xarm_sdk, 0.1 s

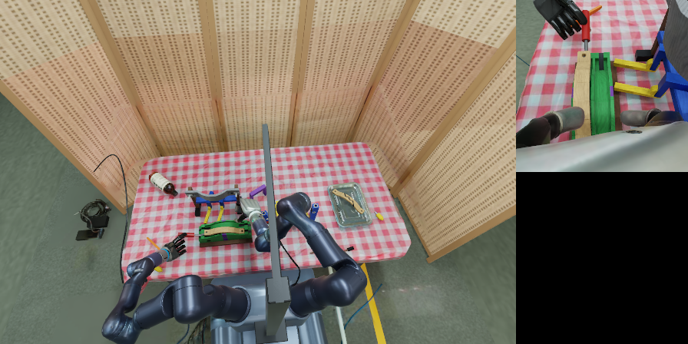R 381 107 174, -2 74 -67, 100 -1 -3, 36, tips -11 90 122, -27 120 149, -30 76 98, -43 78 82, -58 81 72. L 344 352 89, 80 -60 0, 20 27 -94, 19, tips -3 93 114, 16 110 146, 17 78 90, 32 83 76, 51 85 69. Camera -151 23 1282, 56 -2 -83, -7 -100 -2
right.set_servo_cartesian([380.8, 106.8, 173.6, -177.1, -48.0, 87.5])
right.set_gripper_position(320)
right.move_thumb(-11.1, 90.1, 121.6)
right.move_index(-27.2, 120.1, 148.7)
right.move_middle(-29.7, 76.4, 97.7)
right.move_ring(-42.9, 78.3, 81.5)
right.move_little(-58.4, 81.2, 72.2)
left.set_servo_cartesian([343.7, 352.5, 89.1, -90.0, 19.7, -126.9])
left.set_gripper_position(167)
left.move_thumb(-3.4, 92.7, 113.9)
left.move_index(15.5, 109.7, 145.6)
left.move_middle(16.8, 78.3, 90.4)
left.move_ring(31.8, 83.4, 75.8)
left.move_little(50.5, 85.5, 68.5)

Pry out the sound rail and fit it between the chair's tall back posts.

right.set_servo_cartesian([371.7, 120.5, 160.7, -178.1, -49.1, 88.6])
right.set_gripper_position(368)
right.move_index(-27.2, 119.9, 148.6)
right.move_little(-58.4, 81.2, 72.0)
left.set_servo_cartesian([344.7, 351.5, 89.1, -89.0, 18.4, -126.1])
left.set_gripper_position(0)
left.move_thumb(-3.4, 92.4, 114.6)
left.move_index(15.5, 109.5, 145.5)
